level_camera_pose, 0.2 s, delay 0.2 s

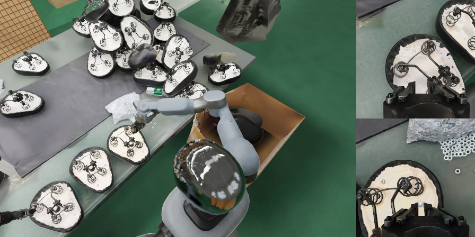R -276 1139 639, -39 92 0, 78 33 53, 12. L -680 1045 168, 11 94 33, 97 -17 16, 24. Camera 1228, 0 84 55, 100 0 0
R431785410461592500578533553012 L330761292511594533597483516024

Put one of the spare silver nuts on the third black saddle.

R429789410461592500578533552000
